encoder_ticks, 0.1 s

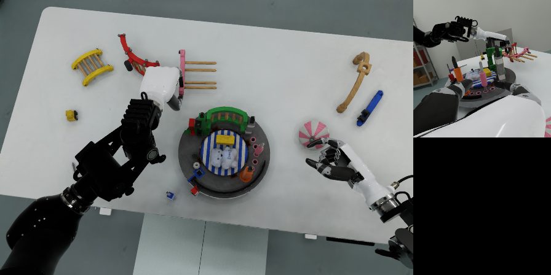R joints 19 -58 29 93 -34 2 24, 372 -208 89, 19 98 9, 96 -17 -22, 30, tips -25 134 201, -32 180 214, -39 127 163, -60 130 156, -82 134 150. L joints -37 4 -54 -73 122 -20 40, 525 103 37, 19 -45 -87, 98 8 18, 20, tips 28 117 189, 30 174 200, 37 127 148, 58 132 142, 80 136 135. Camera 184 -1 773, 29 4 -96, 9 -100 -1
2261,1383,2383,3104,1658,2070,2324,30,-25,134,201,-32,180,214,-39,127,163,-60,130,156,-82,134,150,1629,2093,1433,1212,3441,1823,2504,20,28,117,189,30,174,200,37,127,148,58,132,142,80,136,135

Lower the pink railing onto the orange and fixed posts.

2261,1383,2383,3104,1658,2070,2324,34,-25,134,201,-32,179,214,-39,127,163,-60,130,156,-82,134,150,1601,2136,1454,1225,3350,1810,2444,0,28,116,189,30,174,200,37,127,148,58,132,142,80,136,135
